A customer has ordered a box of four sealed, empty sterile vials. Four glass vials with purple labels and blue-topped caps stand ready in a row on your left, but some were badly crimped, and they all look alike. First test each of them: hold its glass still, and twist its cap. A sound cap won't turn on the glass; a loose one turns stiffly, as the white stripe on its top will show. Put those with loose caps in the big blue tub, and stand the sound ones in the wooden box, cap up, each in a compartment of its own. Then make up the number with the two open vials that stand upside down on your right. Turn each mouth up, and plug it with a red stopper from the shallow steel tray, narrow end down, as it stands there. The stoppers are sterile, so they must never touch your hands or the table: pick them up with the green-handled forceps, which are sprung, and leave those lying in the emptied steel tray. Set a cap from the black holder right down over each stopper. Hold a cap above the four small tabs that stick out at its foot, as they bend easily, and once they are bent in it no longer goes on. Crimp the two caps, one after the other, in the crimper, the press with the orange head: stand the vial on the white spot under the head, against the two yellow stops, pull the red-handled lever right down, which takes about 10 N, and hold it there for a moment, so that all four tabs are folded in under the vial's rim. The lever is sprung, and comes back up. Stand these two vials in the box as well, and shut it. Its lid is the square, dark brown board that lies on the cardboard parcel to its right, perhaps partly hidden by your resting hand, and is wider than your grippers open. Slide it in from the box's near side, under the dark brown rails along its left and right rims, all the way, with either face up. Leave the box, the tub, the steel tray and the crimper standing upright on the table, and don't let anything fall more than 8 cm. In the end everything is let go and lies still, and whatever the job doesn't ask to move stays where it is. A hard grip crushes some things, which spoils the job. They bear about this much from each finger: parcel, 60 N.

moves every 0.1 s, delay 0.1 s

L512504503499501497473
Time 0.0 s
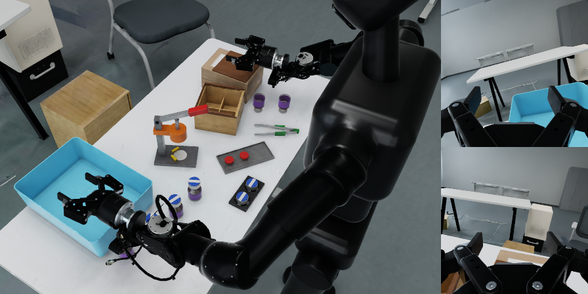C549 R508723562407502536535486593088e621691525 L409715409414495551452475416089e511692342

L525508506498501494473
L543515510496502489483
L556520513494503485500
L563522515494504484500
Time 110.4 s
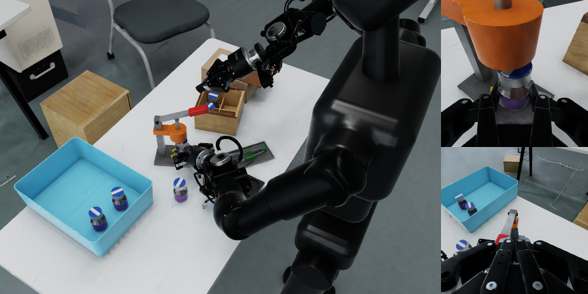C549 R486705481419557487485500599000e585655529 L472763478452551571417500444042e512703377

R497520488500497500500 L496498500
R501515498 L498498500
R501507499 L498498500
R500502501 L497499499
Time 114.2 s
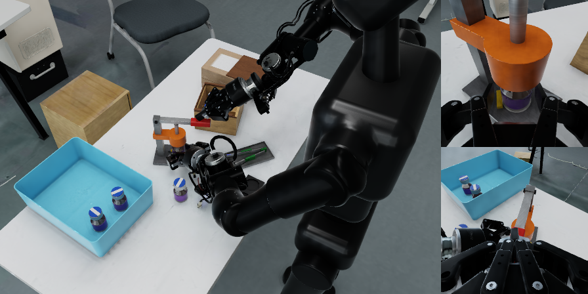C549 R486726476419556483479500598000e580665525 L468763479451551571418500443058e512702378

R502517499
R501514498
R501514498 Le496496501
R501513498 Le495495502
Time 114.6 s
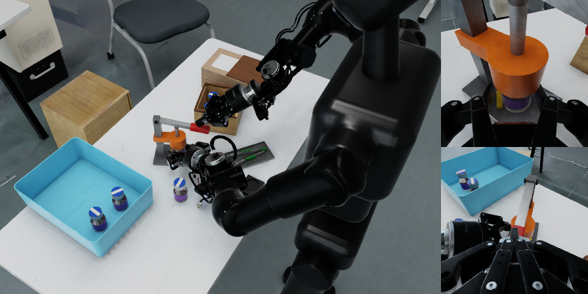C549 R485732476419556483480500598000e579668524 L468763479451551571418500443058e512702378

R502513499 L499498500
R503513499
R503512499
R504512499
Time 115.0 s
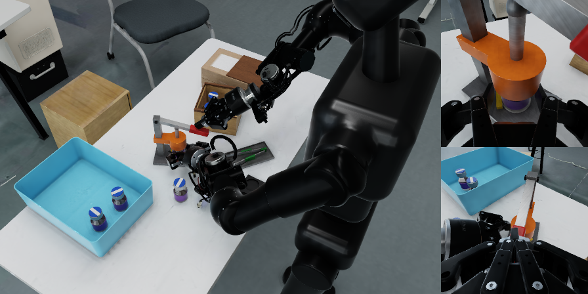C549 R485734476418555483480500598000e579670524 L468762479451551571417500443058e511701378

R504512499
R504512499
R505512499
R505510499
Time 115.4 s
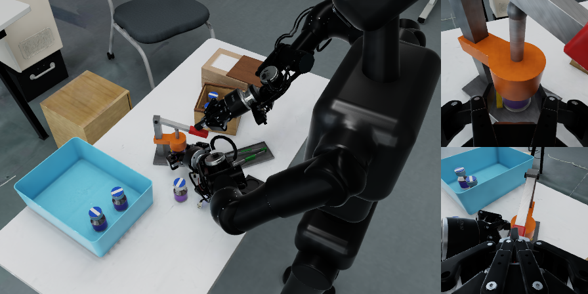C549 R485736476418555483480500598000e579671523 L468763478451551571418500443058e511701378

R502506499
R502506499
R502505499
R503505499
R503505499
R503505499
R503505499
R503505499
R503505499
R503505499
R503505499
R503506499
R503506499
R503505499
R503495499
R503485499
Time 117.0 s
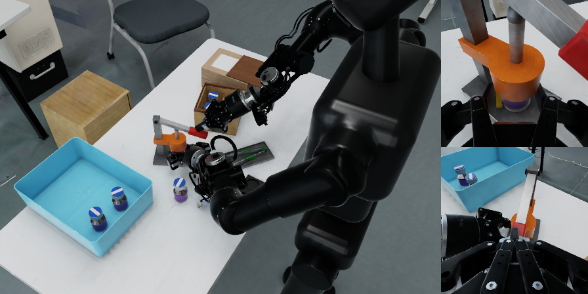C549 R486736476419556483479500598000e579670523 L468763479451551571418500443058e511701378

R500474500
R498470501
R498470501
R499470501
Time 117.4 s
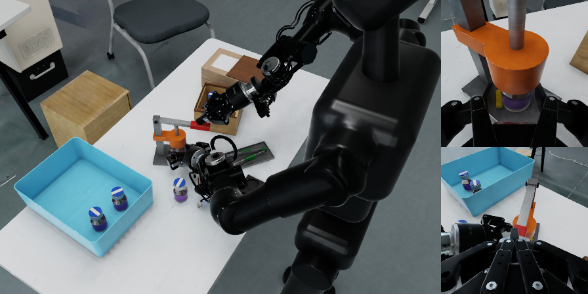C549 R486727475420557483479500598000e580665525 L468763479451551571418500443058e511701378

R498470501
R498471500
R496476500
R494480500
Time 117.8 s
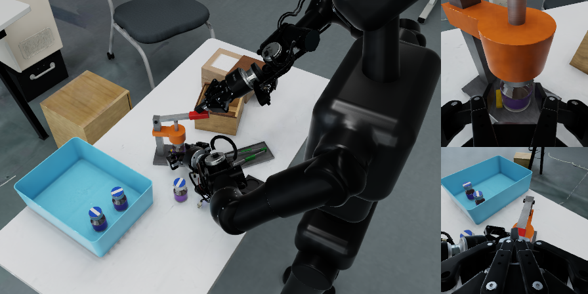C549 R485716476420557483479500598000e581658526 L468763479451551571418500443058e511701378

R505479497505492498540
R516475494510485496540
R527483493515479494540
R533494491518474493527
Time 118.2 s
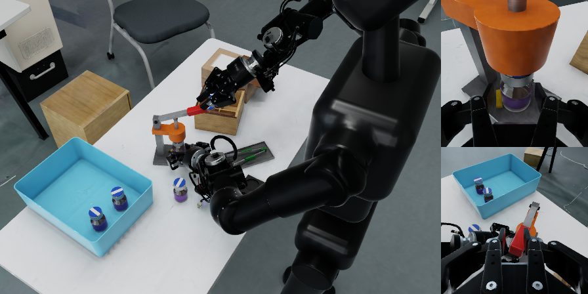C549 R490708473426563477464492593036e583650527 L468763479451551571418500443058e511701378

R536506491519472493514 L500500500500500500460
R536511490519472493505e502467492 L500500500500500500460
R537515490519472491500e497465487 L500500500500500500460
R536514490519471492500 L499500500500499500460
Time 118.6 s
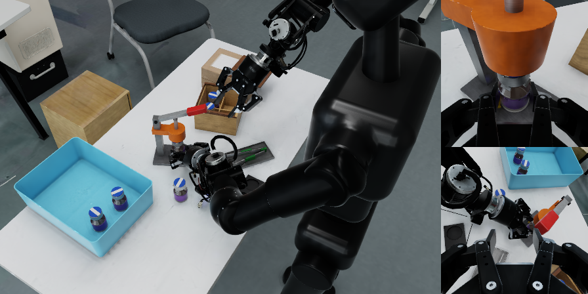C549 R506712469446578469428476565056e585639526 L469763479452551571417500444042e510701378

R529512491515477494500 L499500500500499500460e496496502
R523509492512483495500 L499501500500500500460e496496502
R512504495506491497500e494484488
R503501497e497489492
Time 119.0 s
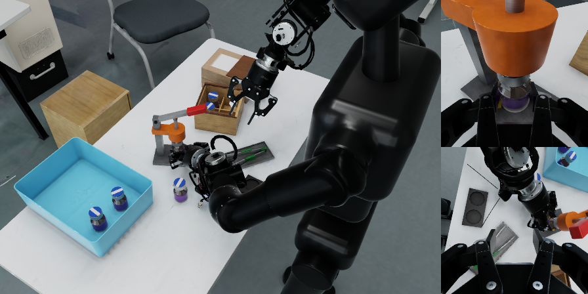C549 R517717466462588471411473536056e583631522 L468763479451551571418500443042e510700379

hold
hold
hold
hold
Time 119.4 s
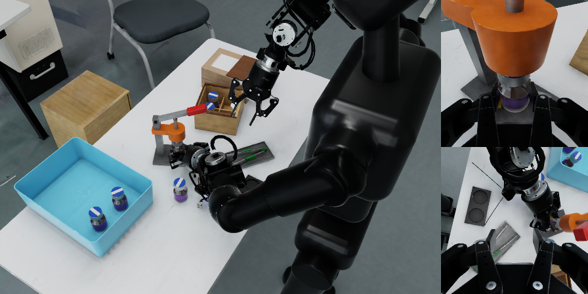C549 R517717466462588472410473534056e582629520 L468763479451551571418500443042e510700379

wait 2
L504499499
L509498499
L517497499
L525497500
L532496500501502500490
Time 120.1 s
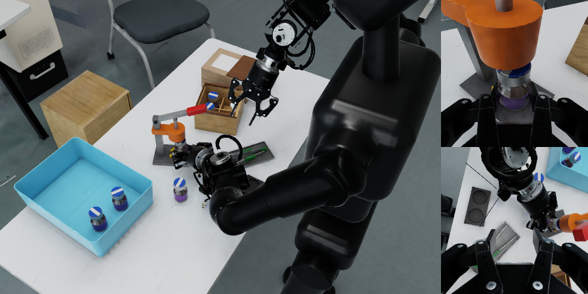C549 R517717466462588472410473534056e582629520 L472762478450551570418499442042e510701377

L536495499501503500490
L539484495504514504490
L541472493508525508490
L537467486509529510490
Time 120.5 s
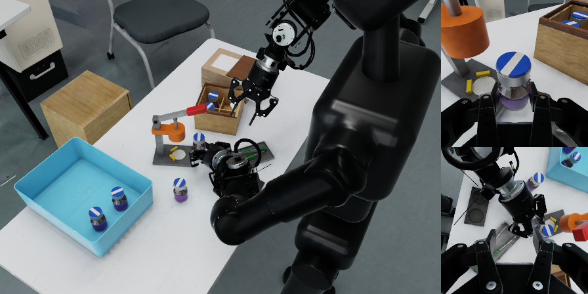C549 R517717466462588472410473534056e582629520 L488757477459546579411498455042e510700371

L537465485509531511490e487478462
L537463486509531511490e488476469
L537463486510531511490
L530469489508525509490
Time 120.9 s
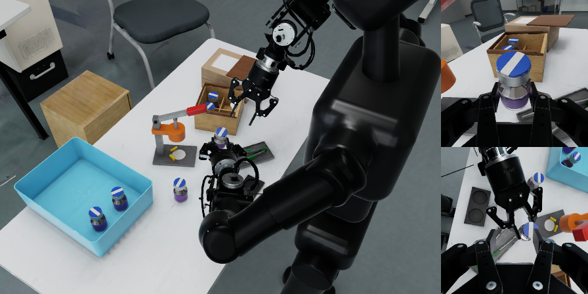C549 R517717466462588472410473534056e582629520 L505742472495530595401486499042e504692357

L521477492506518507490
L511486496504510504490
L503495499501503501490
hold
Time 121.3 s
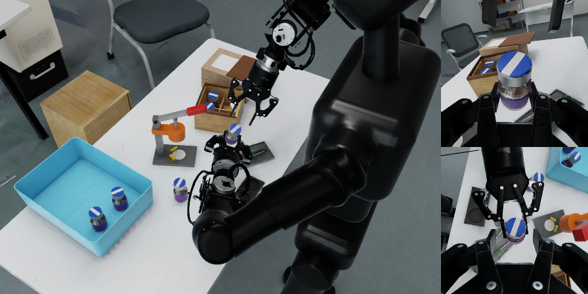C549 R517717466462588472410473534056e582629520 L512735469513523596405477519042e502687354

L502498501
L502498501
L502498501
L502498501
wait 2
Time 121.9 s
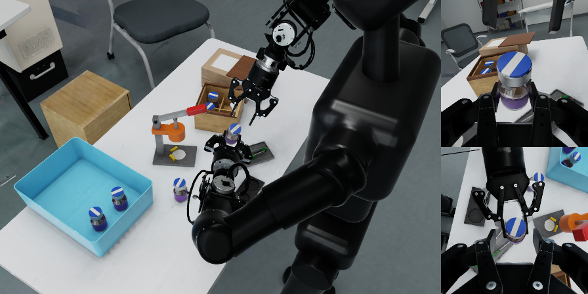C549 R517717466462588472410473534056e582629520 L512735469514523596405477519042e502686354

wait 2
R496508499
R491516497
R492522495
R492523493
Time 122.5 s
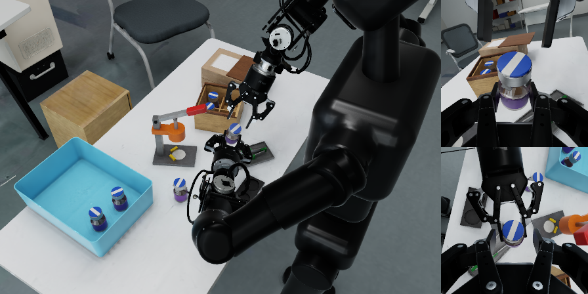C549 R514720465462588472410472535056e579631519 L512735470514523596405477519042e502686354

R496516495500500500495e488502491
R500508498500500500495e494495492
R500502501501500500490
R501501500500500500490
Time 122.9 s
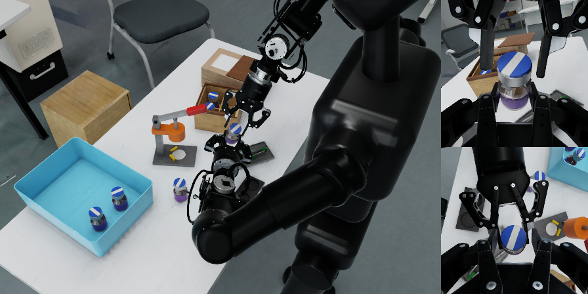C549 R513725463462588472411472535050e575632516 L512735470514523596405477519042e502686354

R501501500500500500490
R501501500500500499490
R501501500500500499490
R500500500500500500490
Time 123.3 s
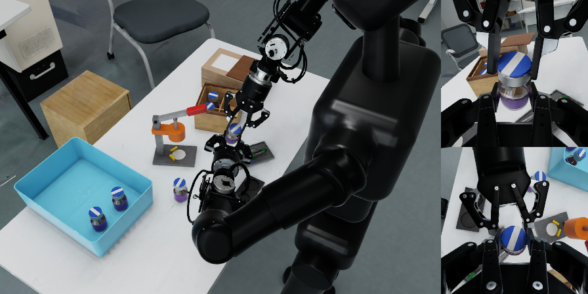C549 R513725463462588472410472535037e575632516 L512735470514523596405477519042e502686354

R500500500500500500490
R500500500500500500495
R500500500500500500495 L500500500500500500520
R500500500500500500495 L500500500500500500520
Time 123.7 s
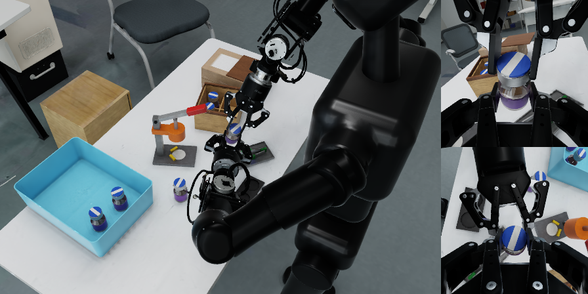C549 R513725463462588472410472535036e575632516 L512735470514523596405477519043e502686354

R500500500500500500505 L500500500500500500517
hold
hold
hold
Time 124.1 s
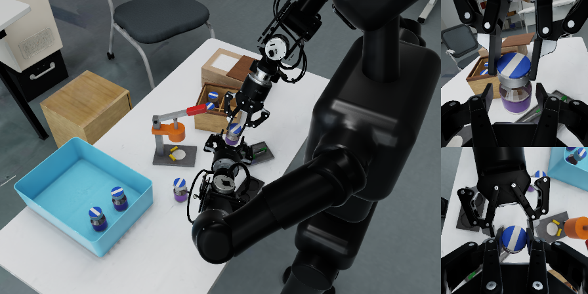C549 R513726463462588472410472535036e575632516 L512734470514523596405477519061e502686353

hold
L498498487
L496495474
R499499513497509501500 L485502461496491497500
R497498525494519501500 L476510455493483494500
R496497540491528501500 L469519456490477490500
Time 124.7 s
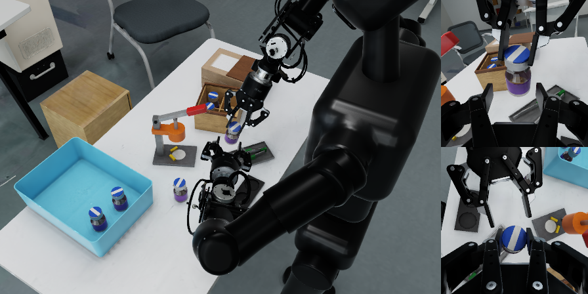C549 R512725466459587473414473544036e577633518 L508733459507525597403480512061e503682345

R495496546489533502500e527505520 L465525459488472488500
R496497551488536502500e527505518 L465526461488474490500
R496497550489535502500 L465527462490477491500
R496499550489535501500 L462529462492481493500
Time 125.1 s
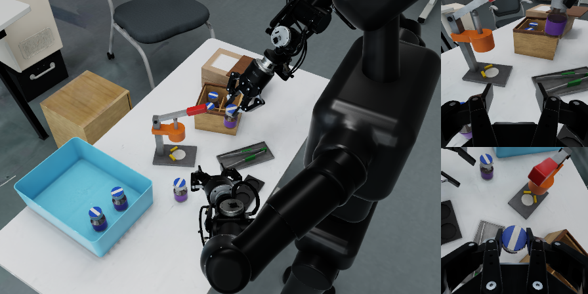C549 R510724485446582483446482582036e587636526 L494743443476541588403495476061e507679336

R495499549488535502500 L461531461493485494500
R495505550489536502500 L468524469495490496500
R495511551489536502500 L477517478497493498500
R496515540491528502500 L488508489499497499500
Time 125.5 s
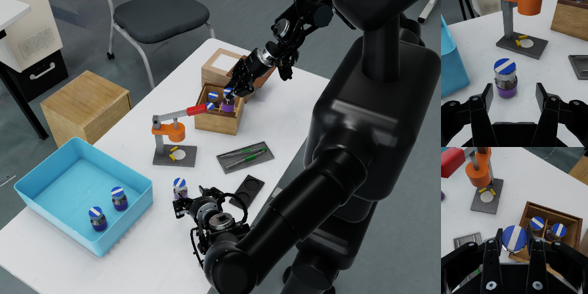C549 R508725505439579500496497600036e593640530 L480754429464550579409500458061e509678333

R497515532493522501500 L496503496
R499509516496511500500
R499502504
hold
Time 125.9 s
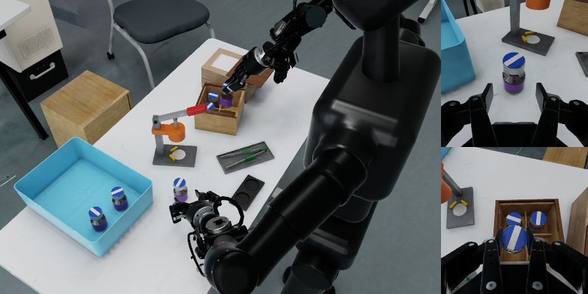C549 R507730516440579509521505598036e593644531 L479755428463551578410501457061e509679333

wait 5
R500511501500500498500 L497506506
R501523502499500495500 L493512513
R502533501499500496500 L492515521
R501537500 L492517524
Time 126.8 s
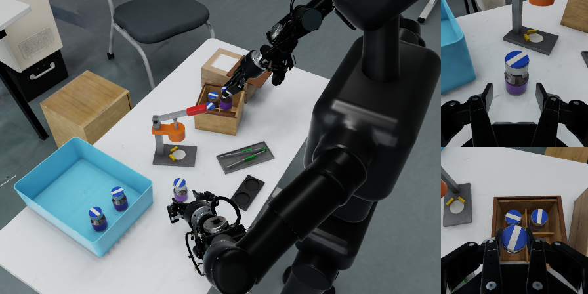C549 R506735516442581508521505598036e591647531 L476758430463551577410500457061e508682336

R503539499 L493516523
R503537499 L493514521
R502527499 L496508513500500500460
R502519499 L499503507500500500460
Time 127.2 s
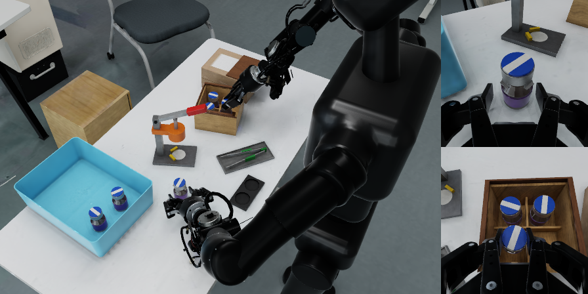C549 R507749517442581508521506598036e587654530 L473765438463551578410500457054e507688343

R501510500500500500514 L500501502500500500460
R501506500500500499510 L500501501500500500460
R501502500500500499506 L500501501500500500460
R502502500 L501501501500500500460
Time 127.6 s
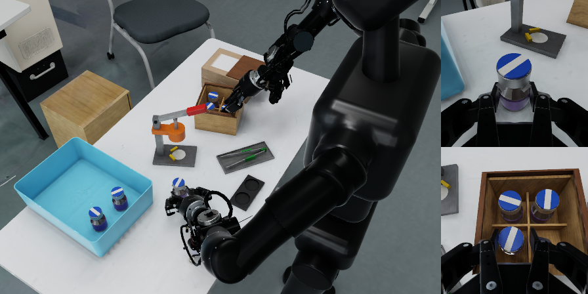C549 R506752516442581508521505598046e585657529 L473765439463551578410500457042e507689344

R502501500
R502501500
hold
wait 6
R504486500 L501491503
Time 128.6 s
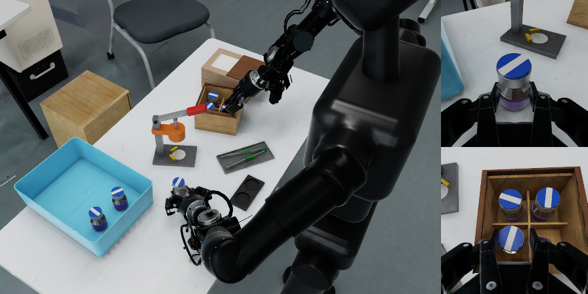C549 R507753516443582508521506598046e586656529 L473765439462550578410500456042e507689345

R508472499 L502481506
R501455490501498503495 L503477525500499501490
R494444479501496505495 L505478543501497501490
R483441467500493507490 L512481556503497500490
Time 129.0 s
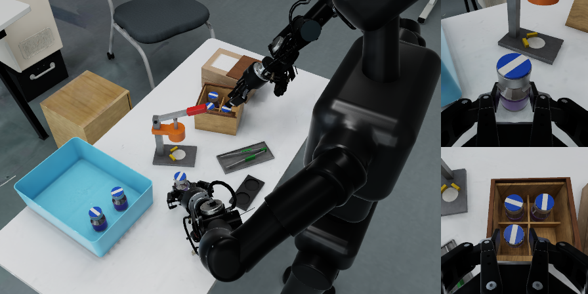C549 R509740513442581508520505598043e589649530 L474761444461553576411499455042e506688347

R477443461501491508490 L513486557502498500490
R475446457501491508490 L512496556502498500490
R474448455501490508490 L511502555502497501490
R471454455502488510490 L507506546
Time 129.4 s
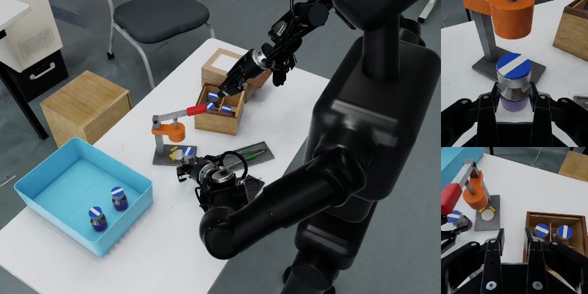C549 R501718498434575501508505600030e588640528 L479759465458552574413499451042e505695362

R469460455502487512490e482484484 L502505540502499500490
R465481457502484514490e477496486 L487502524e507507523
R461498462503481516490 L479499513
R478515477501488508491 L474499504
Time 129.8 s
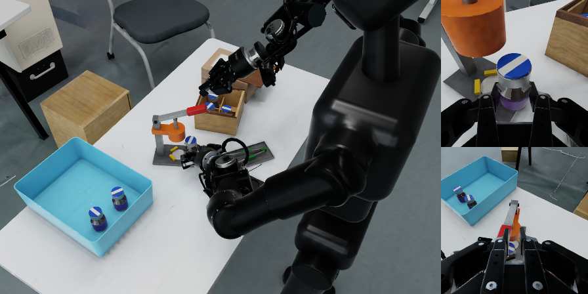C549 R487705481422561488486501599016e581637523 L478762478457551575413500450042e508699375

R492521490500496502493 L476498503
R497513496500499501495 L483498502
R500505497500499500495 L488498501
L494498501
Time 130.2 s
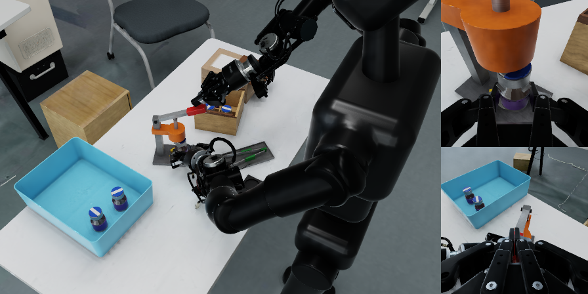C549 R483711476420558483479500598002e576642521 L471762479457551575413500450042e508698377

L495498500
L497498500
L497498500
L497498500
L497498500
L497498500
L498498500
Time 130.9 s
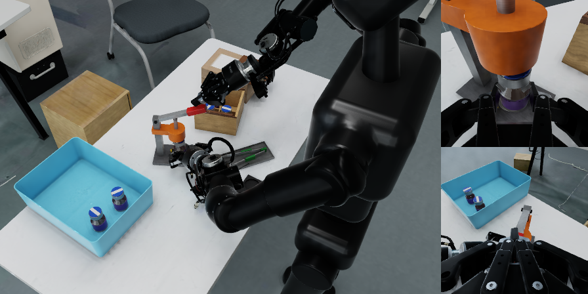C549 R483711476420558483479500598000e576642521 L470762479457551574414500450042e508698378

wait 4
L499500500
L497501501
L496502501
L497501501
L498501500
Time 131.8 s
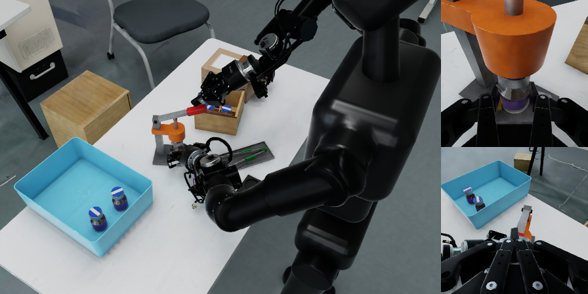C549 R483711476420558483479500598000e576642521 L468762479457551574414500450042e508698378

L498501500
L497501500
L497501500
L497501499
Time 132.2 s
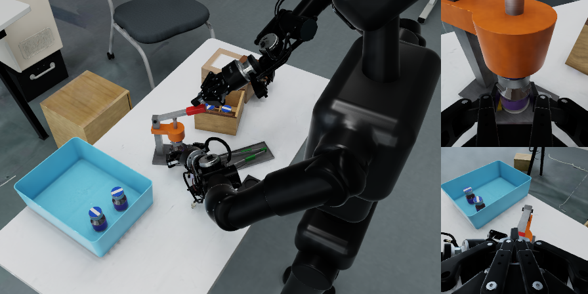C549 R483711476420558483479500598000e576642521 L468762480457551575413500450042e508698379

L498501499
L498501499
L498501499
L499501499
hold
L498501499
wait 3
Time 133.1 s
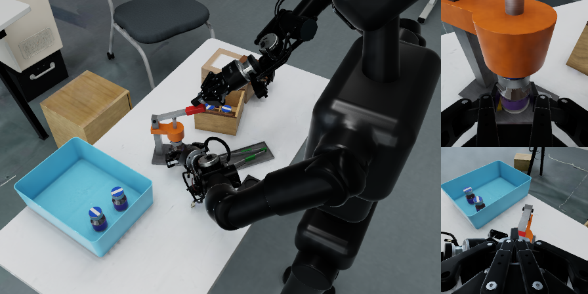C549 R483711476420558483479500598000e576642521 L468762480457550575413500450042e508698379

hold
R498503501 L499501499499499500518
R497506502 L499501499499499500518
R500510502 L500500499500500500515
R503511501 L502500500
R505517500
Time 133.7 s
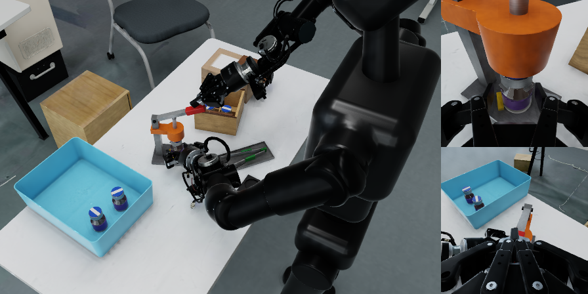C549 R482713477420557483478499598000e575644521 L467762479456551574414500449058e508698379

R506523500 L502500501
R505528500
R503528501
R503528501
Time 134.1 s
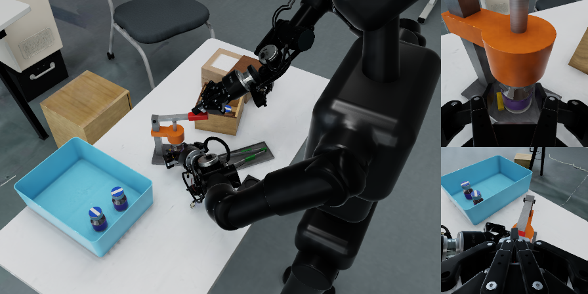C549 R483720476419556482478499598000e574648521 L467762479456551574414500449058e508698379

R502528501
R502523500
R502519500
R502516500
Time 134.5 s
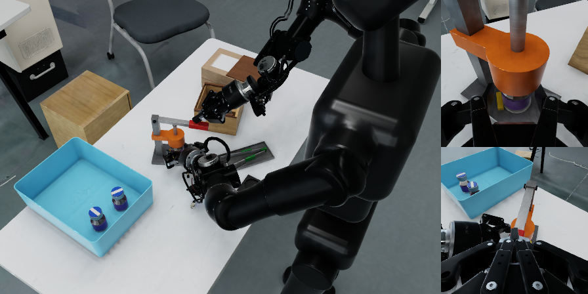C549 R483729477419557483479499598000e572654520 L467762479456551574414500449058e508698379

R502514500
R503514500
R503514500
R504514501
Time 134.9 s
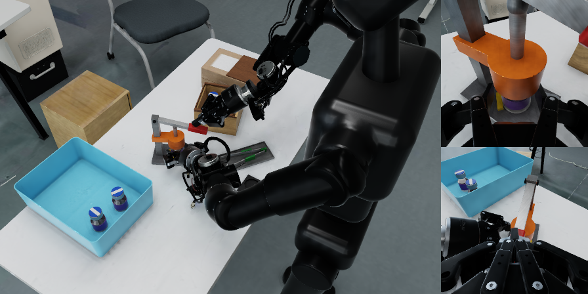C549 R483733477419556483479499598000e571656519 L467762479456551574414500449058e508698379

R505513501
R505513500
R505513500
R506512501
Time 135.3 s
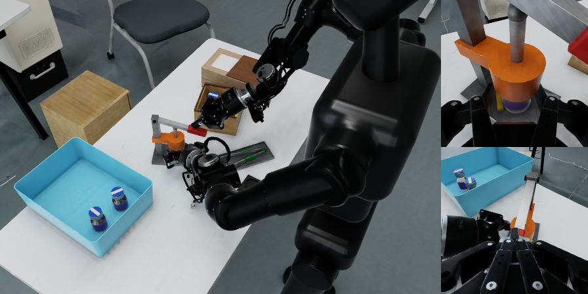C549 R482734477419555483479499598000e571658519 L467762479456551574414500449058e508698379

R506512501
R504508501
R503507501 Le497496502
R504507501 Le497496502
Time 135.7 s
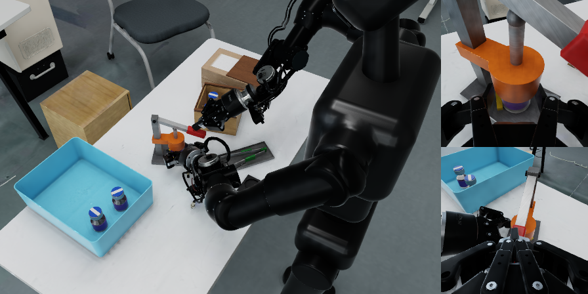C549 R483736476419556482478500598000e570659519 L467762479456551574414500449058e508698379

R504507501 L498499500
R504507501 L498500499
R504507501
R504507501
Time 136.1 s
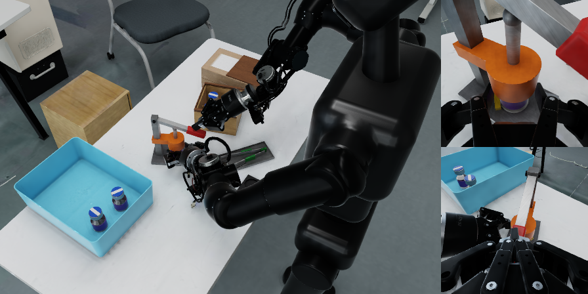C549 R483736476419556482478499598000e570659519 L468762480456551575414500450058e507697379

R504507501
R504507501
R504507501
R504507501
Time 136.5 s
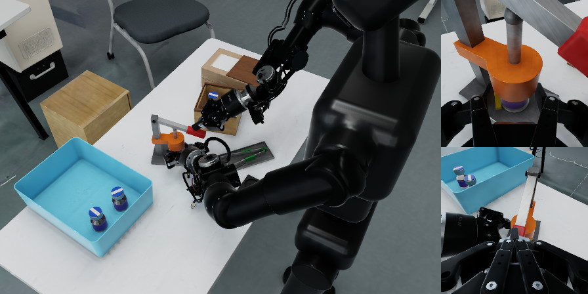C549 R483736476419556482478499598000e571658519 L467762480456551574414500449058e507697379

R505507501
R505507501
R504507501
R504507501
R505497501
R505487501
R502476502
R499471502
R499470502
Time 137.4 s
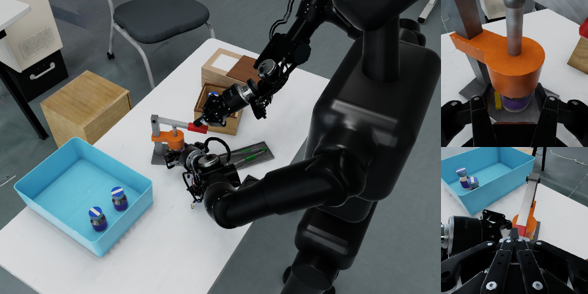C549 R484730476420558482478500598000e572654520 L467762479456551574414500449058e507697379

R500470502
R500471502
R499472502
R497477502
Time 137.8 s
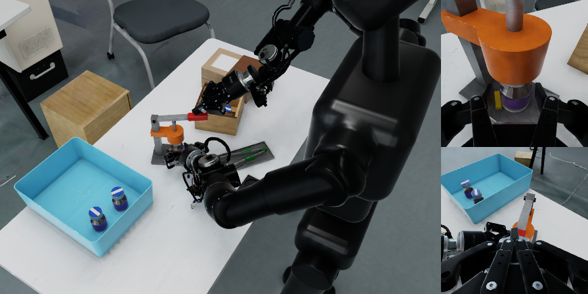C549 R483718476420557482478500598000e574646521 L467762479456551574414500449058e507697379

R495481502
R507480498504494498540
R518476495509487496540
R529484492514479495540
